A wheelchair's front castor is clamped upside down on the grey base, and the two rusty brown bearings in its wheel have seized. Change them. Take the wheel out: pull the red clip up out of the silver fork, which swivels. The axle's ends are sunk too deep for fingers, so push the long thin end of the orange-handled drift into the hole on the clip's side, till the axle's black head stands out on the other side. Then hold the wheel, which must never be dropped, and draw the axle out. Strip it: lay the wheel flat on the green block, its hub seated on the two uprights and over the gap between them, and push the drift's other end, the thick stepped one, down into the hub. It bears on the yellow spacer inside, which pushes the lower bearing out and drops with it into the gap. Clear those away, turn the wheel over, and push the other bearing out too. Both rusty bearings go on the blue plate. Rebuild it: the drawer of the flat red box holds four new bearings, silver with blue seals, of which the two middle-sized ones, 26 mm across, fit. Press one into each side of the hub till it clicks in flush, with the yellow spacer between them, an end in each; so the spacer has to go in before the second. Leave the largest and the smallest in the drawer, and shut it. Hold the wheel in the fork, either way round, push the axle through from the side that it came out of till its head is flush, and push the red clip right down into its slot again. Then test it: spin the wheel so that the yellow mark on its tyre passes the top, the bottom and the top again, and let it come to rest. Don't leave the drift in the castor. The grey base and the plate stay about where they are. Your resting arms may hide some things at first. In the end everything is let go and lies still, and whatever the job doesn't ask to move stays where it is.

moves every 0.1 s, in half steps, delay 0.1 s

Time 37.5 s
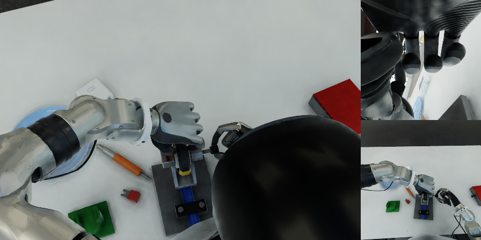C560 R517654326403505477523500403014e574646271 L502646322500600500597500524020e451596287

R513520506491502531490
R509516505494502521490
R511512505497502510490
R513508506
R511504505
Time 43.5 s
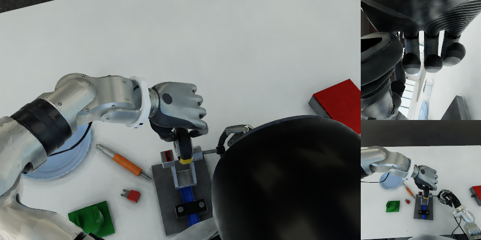C560 R520655326402495479521500402014e573646271 L503633322500600500597500524020e451589286

R500508500
R500506500
R500508500
R500506500
R500506500
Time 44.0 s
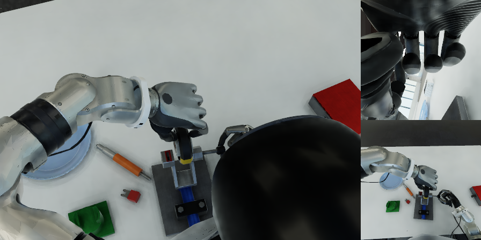C560 R520655326402494479521501402014e573646271 L503633322500600500597500524020e451589286

R500506500
R500506500
R500504500
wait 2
R500504500498500499514
hold
R500504500498500499513
R498490499505500504508
R500492500
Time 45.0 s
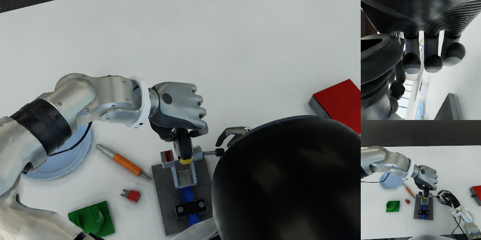C560 R520657326402495479521497402024e573646272 L503633322500600500597500524020e451589286

R500492500
hold
hold
hold
R517496505 L472488488486490515490
R535496510 L444474476470478531490
